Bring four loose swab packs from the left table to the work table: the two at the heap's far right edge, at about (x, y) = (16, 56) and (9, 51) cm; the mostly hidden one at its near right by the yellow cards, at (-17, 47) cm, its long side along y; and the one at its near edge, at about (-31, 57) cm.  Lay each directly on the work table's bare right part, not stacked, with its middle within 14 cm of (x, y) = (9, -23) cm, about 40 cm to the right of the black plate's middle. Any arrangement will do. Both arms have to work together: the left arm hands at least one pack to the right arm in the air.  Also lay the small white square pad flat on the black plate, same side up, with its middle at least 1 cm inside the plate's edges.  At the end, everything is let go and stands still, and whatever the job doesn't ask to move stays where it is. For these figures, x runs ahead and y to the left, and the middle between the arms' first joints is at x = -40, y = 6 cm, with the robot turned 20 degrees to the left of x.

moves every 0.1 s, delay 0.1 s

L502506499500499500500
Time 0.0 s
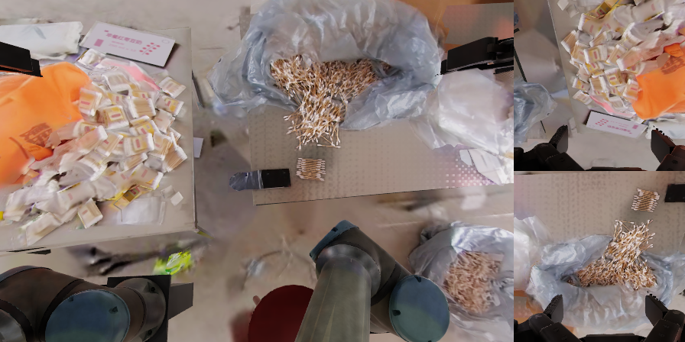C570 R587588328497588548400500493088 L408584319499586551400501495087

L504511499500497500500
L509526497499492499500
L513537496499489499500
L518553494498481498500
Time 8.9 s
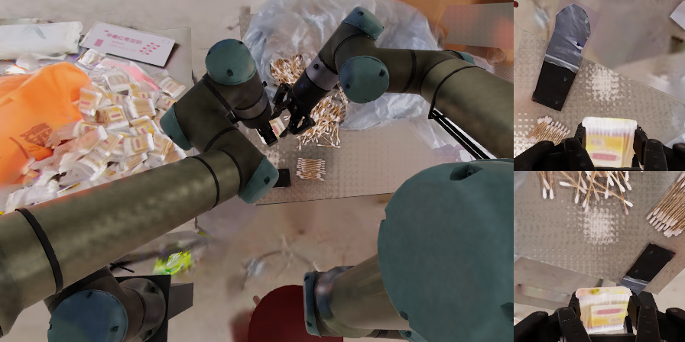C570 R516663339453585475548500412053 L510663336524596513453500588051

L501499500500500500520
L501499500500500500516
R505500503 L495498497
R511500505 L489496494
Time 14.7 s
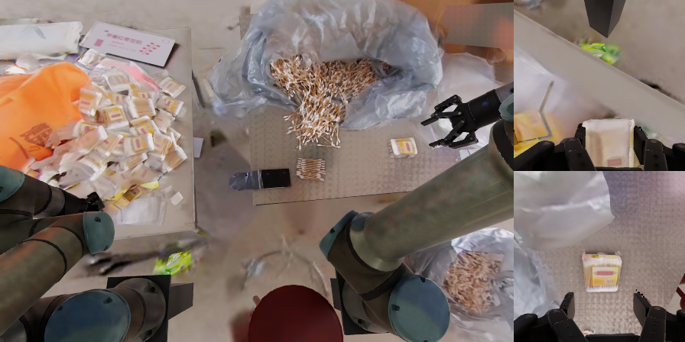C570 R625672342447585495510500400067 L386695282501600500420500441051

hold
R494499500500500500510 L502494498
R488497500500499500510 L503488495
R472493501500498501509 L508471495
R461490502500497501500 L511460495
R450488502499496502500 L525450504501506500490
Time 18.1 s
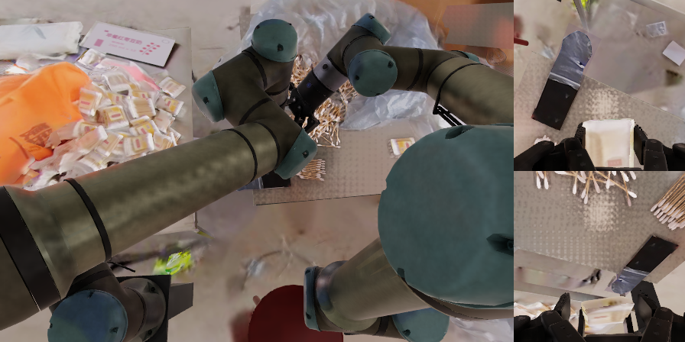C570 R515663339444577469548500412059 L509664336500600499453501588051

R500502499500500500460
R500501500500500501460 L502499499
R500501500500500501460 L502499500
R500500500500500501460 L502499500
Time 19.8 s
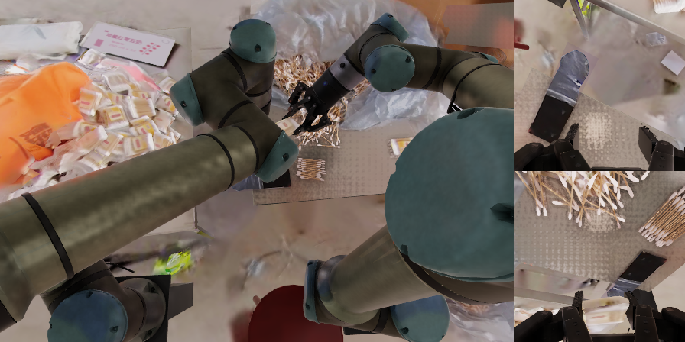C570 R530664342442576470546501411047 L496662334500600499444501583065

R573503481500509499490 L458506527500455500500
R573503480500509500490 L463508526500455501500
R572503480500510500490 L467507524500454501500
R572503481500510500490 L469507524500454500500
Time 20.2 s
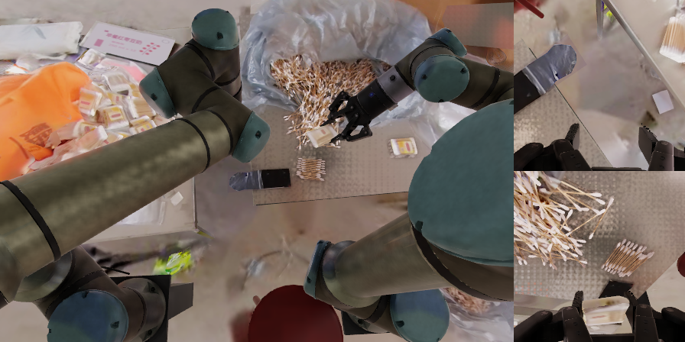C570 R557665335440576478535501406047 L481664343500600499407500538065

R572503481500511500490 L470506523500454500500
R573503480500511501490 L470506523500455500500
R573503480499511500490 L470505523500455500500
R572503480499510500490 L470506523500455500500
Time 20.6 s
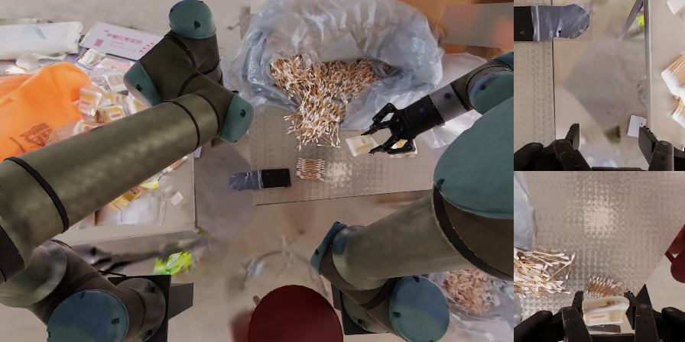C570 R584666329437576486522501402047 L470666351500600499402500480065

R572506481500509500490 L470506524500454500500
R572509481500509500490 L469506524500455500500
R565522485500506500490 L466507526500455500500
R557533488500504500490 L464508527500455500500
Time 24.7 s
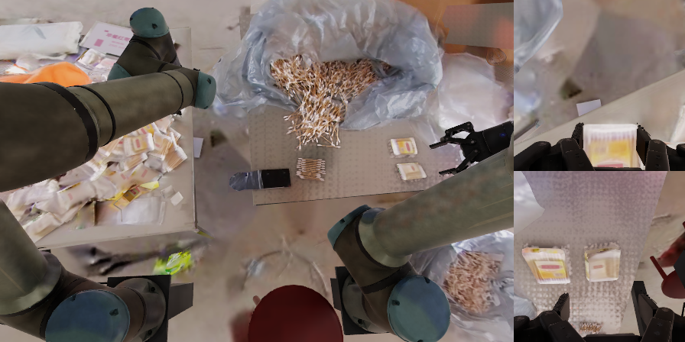C570 R624671322436576494510500401076 L444687373500600500467500406056

R446485514500495500500 L538458478500521500490
R442484515500494500500 L535463475500533500490
R439484515500493500500 L533469473500543500490
R439484515500493500500 L534472472500543499490
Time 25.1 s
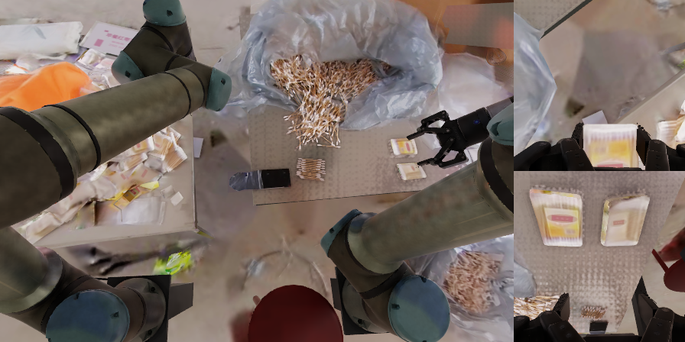C570 R603666328436576489518500402076 L457673364500600500436500423056

R439484515500492500500 L536478469500543499490
R439483516500492500500 L539482467500542500490
R439484515500492500500 L537489469501542500490
R439483516500492500500 L533493472501544500490
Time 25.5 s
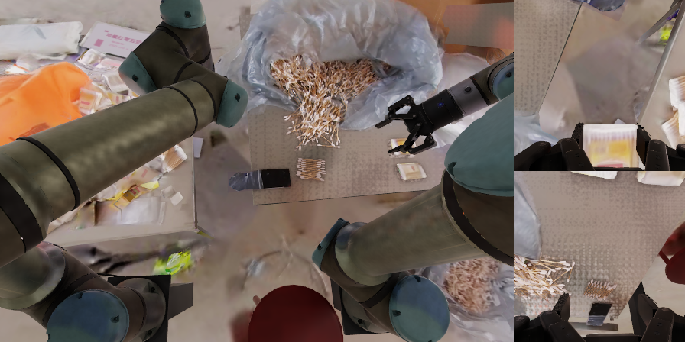C570 R581660333438576482527500404076 L471666353500600500405500468056

R439484515500491500500 L528497476500544500490
R439483516500491500500 L528497477500545500490
R439484515500492500500 L527498478500544500490
R439484516500493500500 L526497478500545500490
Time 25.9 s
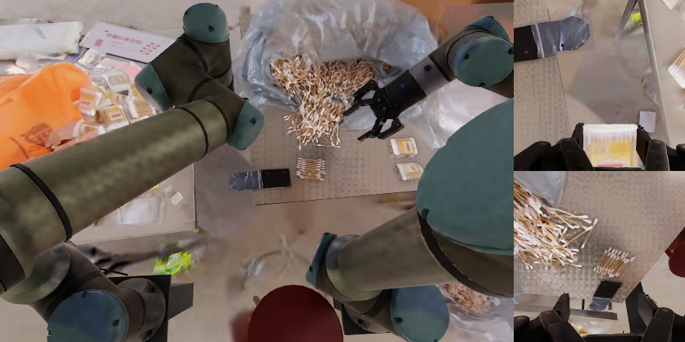C570 R558654338440576476538500408076 L482665345500600500403500525056

R440485515500493500500 L527497477500544500490
R440485516500493500500 L527498476500545500490
R440493511500495500500 L533498477500544500490
R441502506500496500500 L538498479500544500490
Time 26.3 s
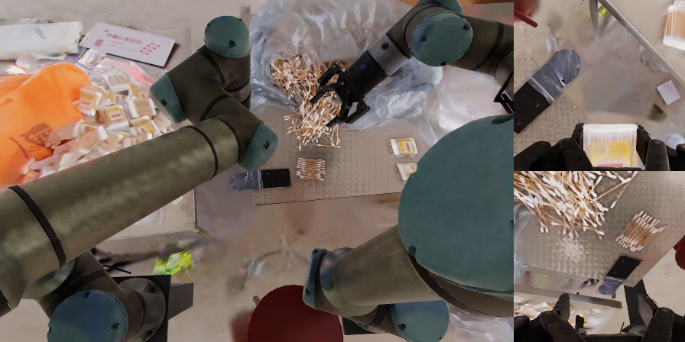C570 R536649344443576471546500411076 L492665336500600500432500574056

R450518497 L540497489500528500490
R458528491 L539499498500513500490
R470530489 L529499505
R477525490 L520500504
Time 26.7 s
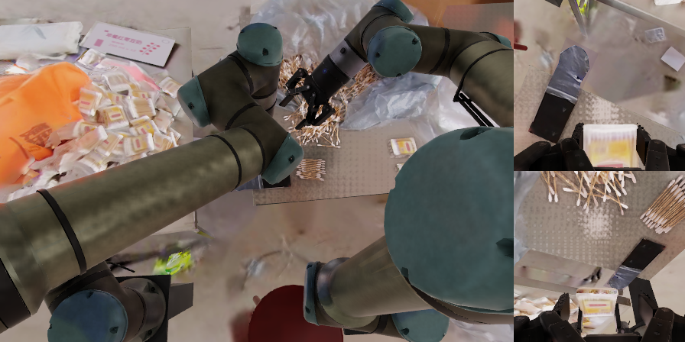C570 R520657342443577470548501412076 L506664334500600500453500588056

R486518493 L508500503
R490513494 L504500501
R495506497
R498503498
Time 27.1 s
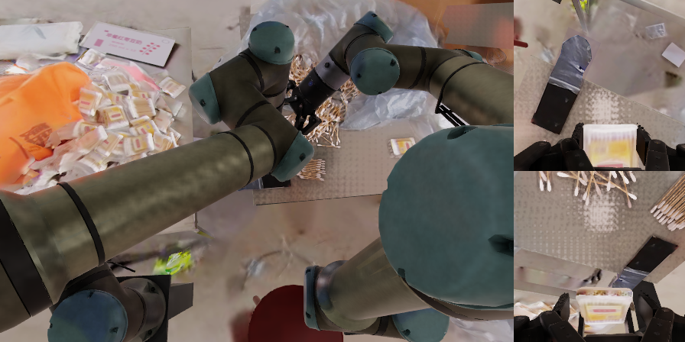C570 R516663340443577470548501412076 L508664335499600500453500588056

R499501499499500500460
R499501499499500500460
R499500499500500500460
R500500499500500500460
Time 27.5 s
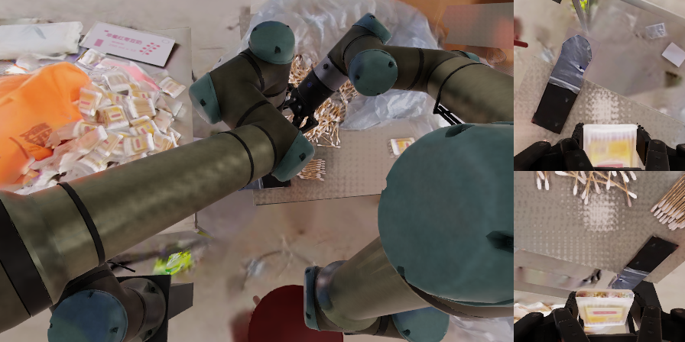C570 R516663340443576469548500412057 L508664335499600500453500588056

R500500499500500500460
R500500499500500500460
R500500499500500500460
L501499500500500499516
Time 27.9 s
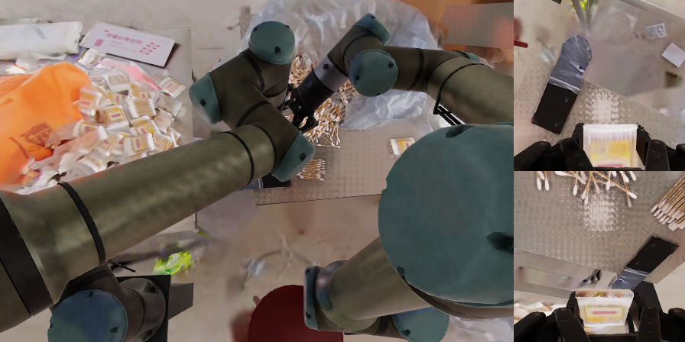C570 R516663340443577470548500412057 L508664335499600500453500588056

L501499500500500499516
L501499500500500499516
L500499500500500500513
R505499502 L493498498
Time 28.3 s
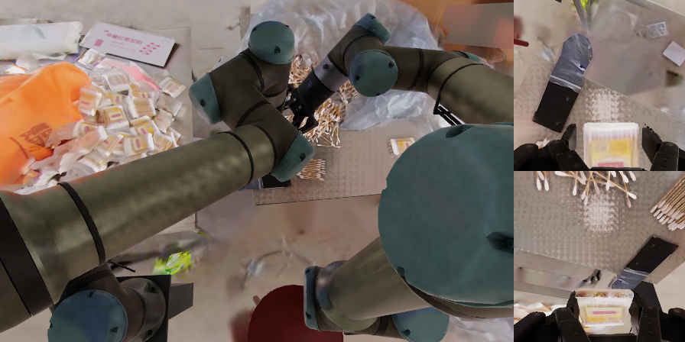C570 R516663339443577469548500412057 L508664335500600500453501588072

R511499505 L488497495
R529500509500501500490 L473495494500498500500
R542502510500502500490 L462494495
R559503505500506500490 L453498511500484500500
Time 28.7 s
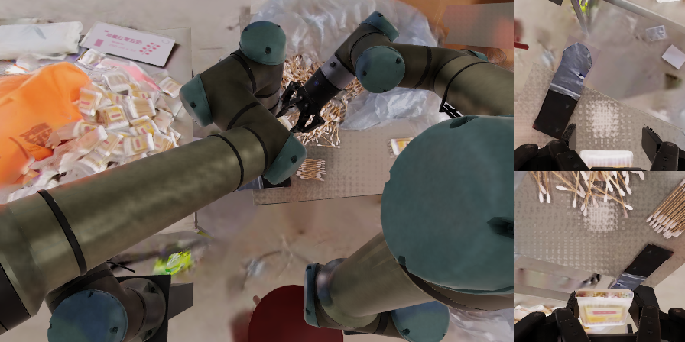C570 R525663342443577470547500412057 L500662333500600500451500587071

R567504499500509500490 L453503525500472501500
R574504494500513500490 L455507537500460501500
R574504493500514500490 L458507539500459500500
R574504493500516500490 L462508538500457500500
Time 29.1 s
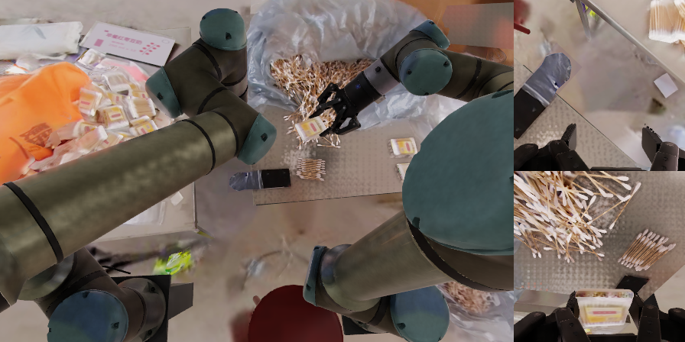C570 R550665342439577479533500406057 L484663344500600500420500560071

R574504493500516500490 L464508536500457500500
R573507493500515500490 L466507534500457500500
R572510493500513500490 L466507534500457500500
R564524495500509500490 L466507534499457500500
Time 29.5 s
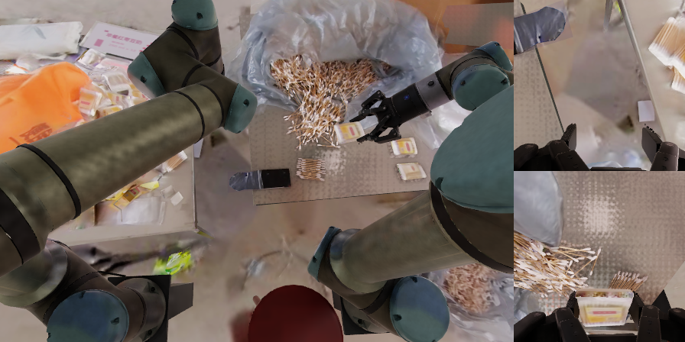C570 R577667340436577491515501401057 L471666357500600500400500508071

R556535496499506500490 L467507533499457500500
R539542498 L465507534499457500500
R528540499 L464508535500457500500
R514532501 L460509539500457501500
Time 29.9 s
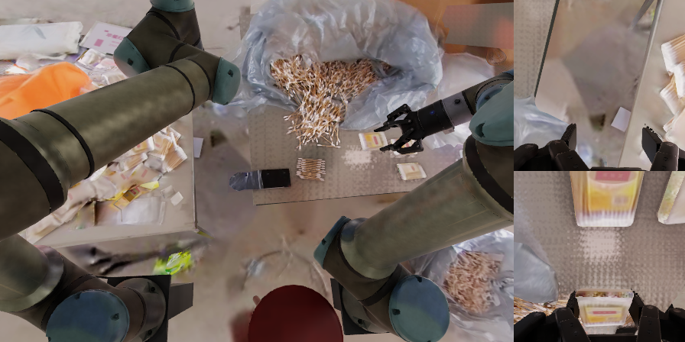C570 R594681339436577494510500400057 L458668369501600500411501455071

R509525500 L457510542500457501500
R503515500 L457512543499466500500
R502512499 L458515541499474500500
R500506499 L465516534500487500500
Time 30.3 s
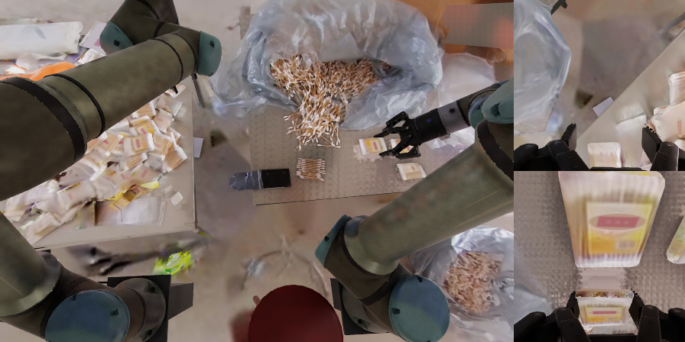C570 R596687340436577494510500400057 L443672385501600500440500420071

R500503499 L471515527500495500500
L481511517
L487508511
L494505504
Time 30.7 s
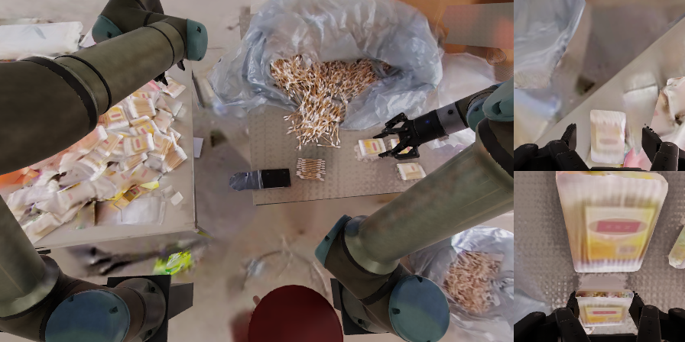C570 R596688339436577494510500400057 L435676392501600500443501418071

L496503502
hold
hold
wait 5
R500500500501500500514 L500507500
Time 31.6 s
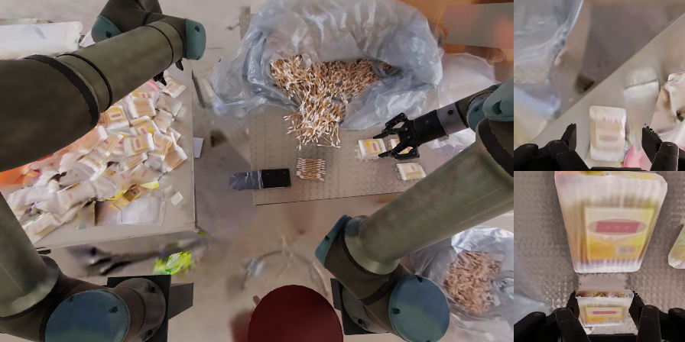C570 R596688339436577494510500400057 L434676393501600500444500417071

R500500500501500500510 L500514499
R499500500500500500510 L499529499500502500500
R500499500500500500505 L499540499
R501492500 L499540499
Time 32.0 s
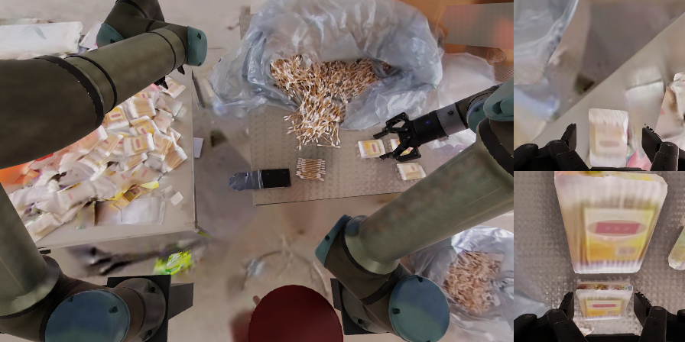C570 R596688339436576494510500400066 L434685393501600500442501419071

R503485501 L500532499
R508469501 L500520499
R511459501 L500515499
R510462501 L500507499
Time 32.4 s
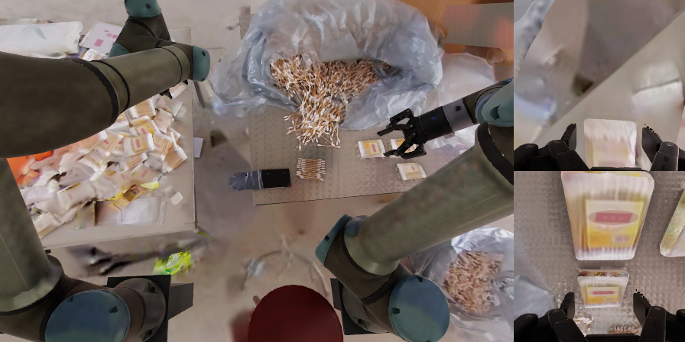C570 R598679339436576494510500400066 L434694393501600500442500419071

R507473501 L500503499
R503487501
R501494500
R500499500
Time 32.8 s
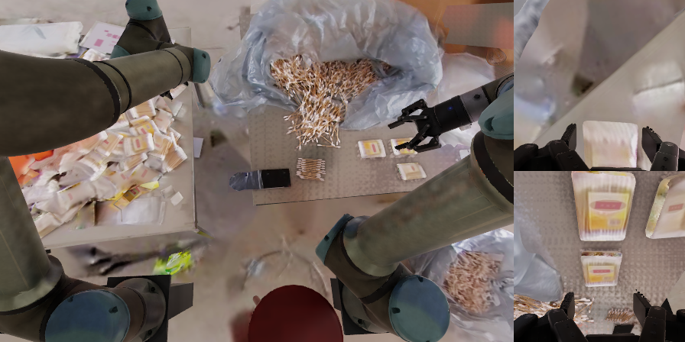C570 R600673340436576494510500400066 L434695393501600500442500419071

hold
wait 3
L500500500500501500460
L500500501500501500460
L500500501500500500460
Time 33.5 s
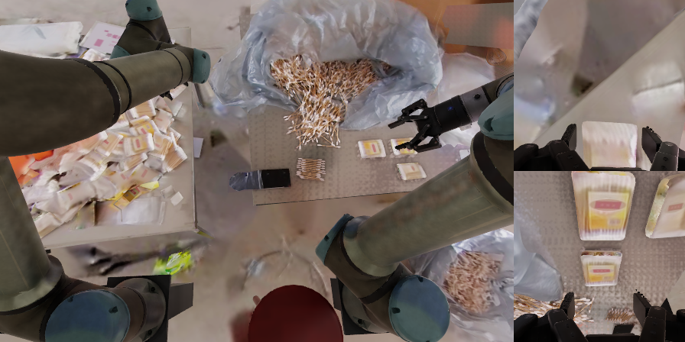C570 R600672340436576494510500400066 L434695393501600500441500419056

L500500500500500500460
L500500500500500500460
L500500500500500500460
R494498501500500500510 L502495499500500500460
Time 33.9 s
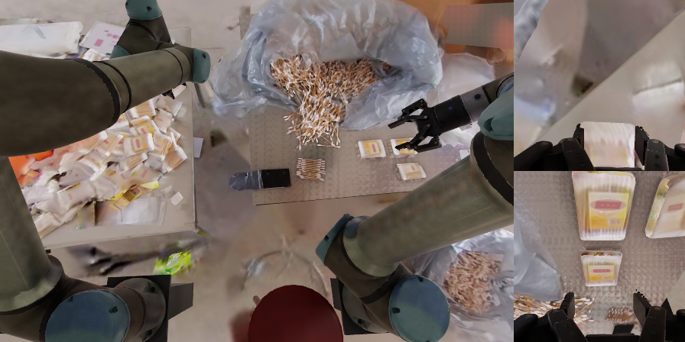C570 R600672340436576494510500400066 L434695393501600500442500419054

R488496502500499500510 L504489497
R474491503500498500509 L509473496
R465487504500496500500 L512462494
R457485504499495500500 L521451486500508500490
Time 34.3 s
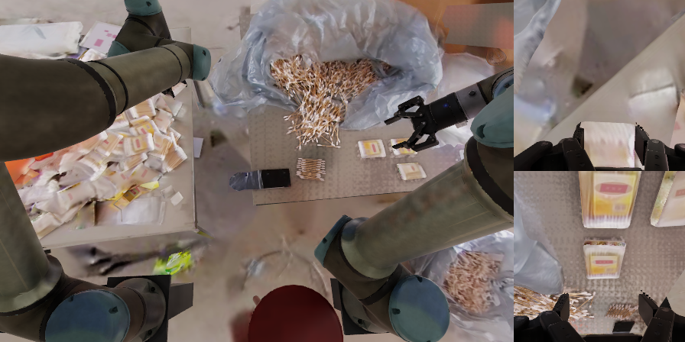C570 R593669341436577493512501401077 L436687391501600500442500419054

R456485504499494501500 L529449477500517500490
R456485504500493501500 L537454465500530500490
R457484504500492500500 L540462460501536500490
R457484505500492500500 L545473453501539500490
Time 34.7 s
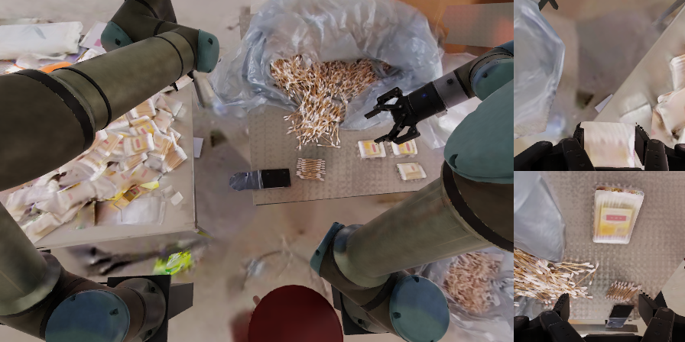C570 R577664342437576487521501402077 L448670380501600500419500441054

R457484505500492500500 L549480450500538500490
R457484505500492500500 L547489452500540500490
R457484505500491500500 L543494456500542500490
R457484505500492500500 L539498460500544500490
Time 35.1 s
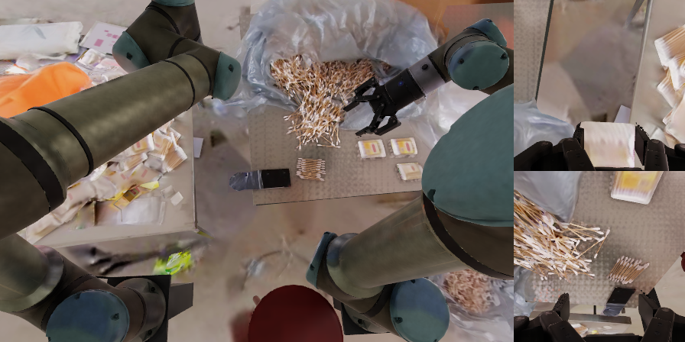C570 R561658343439577480531500405077 L465665363500600500401500488054

R457485505500492500500 L538498462500544500490
R457485504499492500500 L536498463500544500490
R457484504499492500500 L536498463501544500490
R456487504499493500500 L538498461500544500490
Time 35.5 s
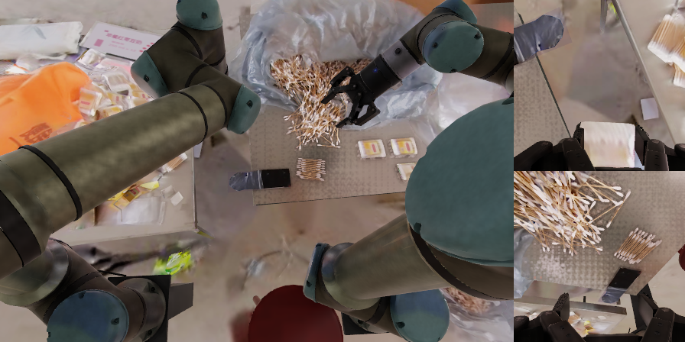C570 R545652345441577474541500409077 L479664349500600499410500544054

R456489503500494500500 L540497461500544500490
R455498500500495500500 L543498462500541500490
R456505497500497501500 L546498464500538500490
R461519493 L544499480500523500490
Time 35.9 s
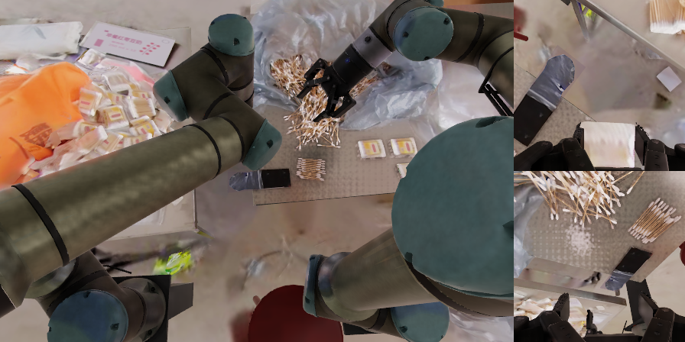C570 R529650345443577470547501412077 L495664335500600500445500584054

R466527489 L540499494500510500490
R474529488 L528500505
R479525490 L519500504
R486518493 L508500503
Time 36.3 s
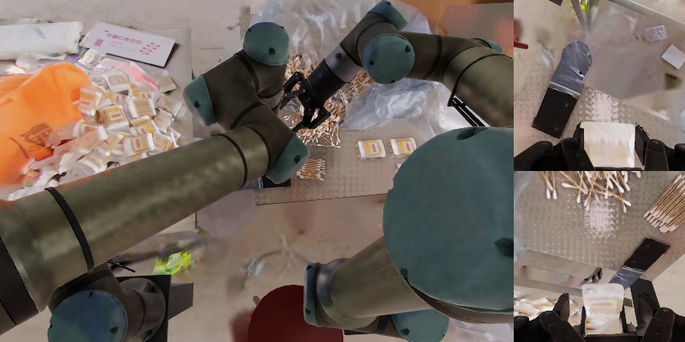C570 R519659341443576470547501412077 L506663335500600500452500588054

R490514495 L504500501
R495507497
R498504498
R499502499499500500460
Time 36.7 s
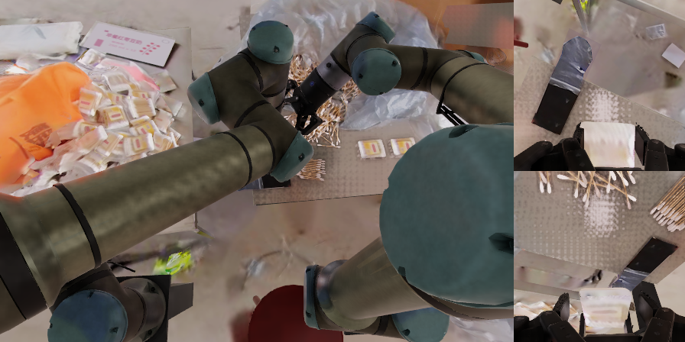C570 R517662340443576470547501412077 L507663335500600500452500588054

R499502499499500500460
R499501499499500500460
R499500500500500500460
R499500500500500500460
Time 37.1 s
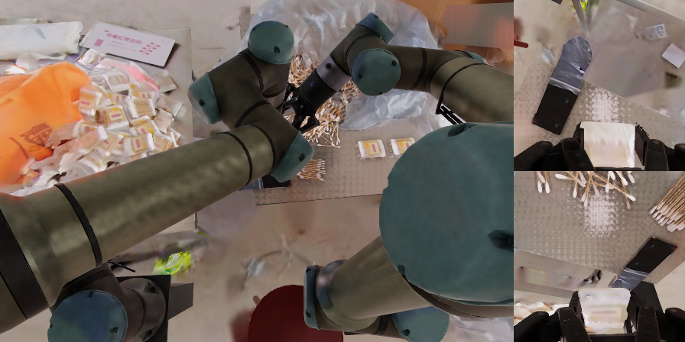C570 R517663340443576470547500412052 L507664335499600500452500588054

R499500500500500500460
R499500500500500500460 L501500500500500499514
L501500500500500499514
L501499500500500499514
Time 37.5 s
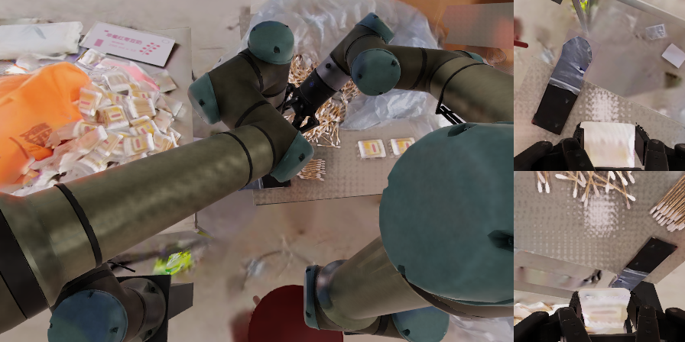C570 R517663340443576470547500412052 L507664335500600500452500588056

L500499500500500500511
R506500502 L494498497
R513500505 L488496495
R532501505 L472495486
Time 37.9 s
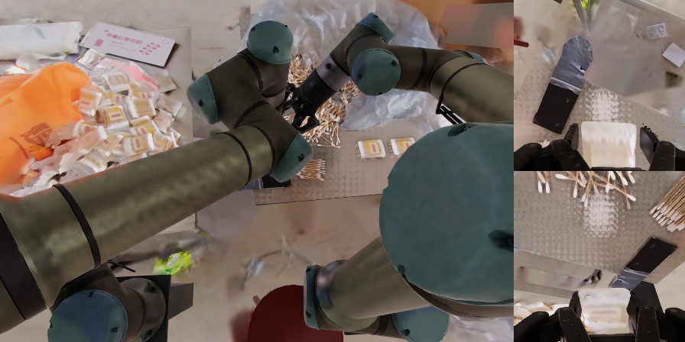C570 R518662341443576470547501412052 L506663334500600500453500588067

R546502504500502500490 L460495480
R562503491500506500490 L446501471500496500500
R568504480500510500490 L440508467500492500500
R572504472500513500490 L436515464500488500500
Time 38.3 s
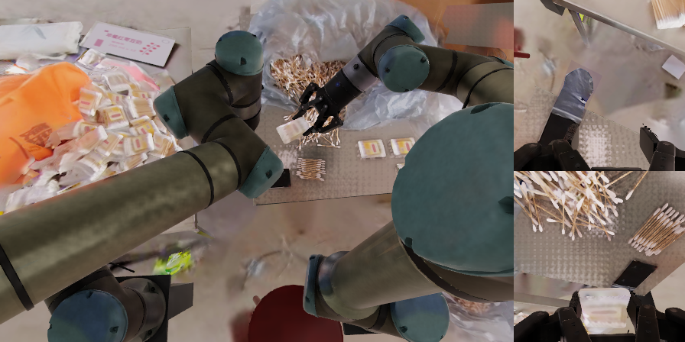C570 R539664339441576474541501409052 L489663324500600499449500586067

R572504472500514500490 L437516464500488500500
R571504472500514500490 L437517464500487500500
R572505472500514500490 L436517463500488500500
R572506472500514500490 L441518466500490500500
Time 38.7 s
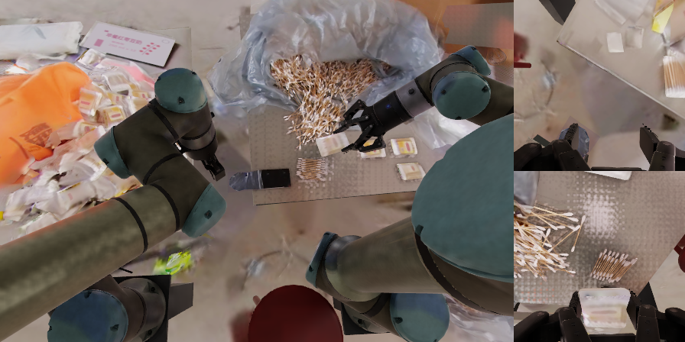C570 R565665329437576485524500403052 L466670310500600499436500577067

R572508472500514500490 L445518468500493500500
R565520476500510500490 L456517475500496500500
R559532480500507500490 L464515479
R543542488500503500490 L477511487
